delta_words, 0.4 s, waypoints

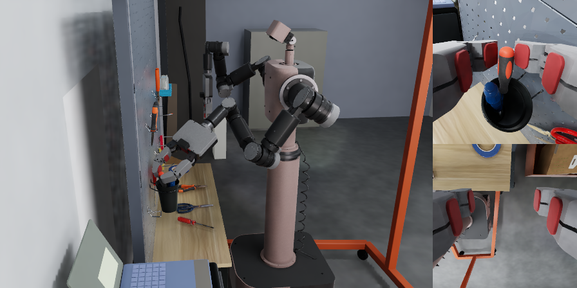R -51 681 2266, -1 100 0, -10 0 99, 105. L -213 631 1372, -63 52 -58, -75 -22 62, 20. Camera 958, 0 34 94, 100 0 0

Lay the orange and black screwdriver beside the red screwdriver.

R right 0 open 1 L right 24 up 125 away 4 tipnear 7 ccw 2 tipleft 6 close 1
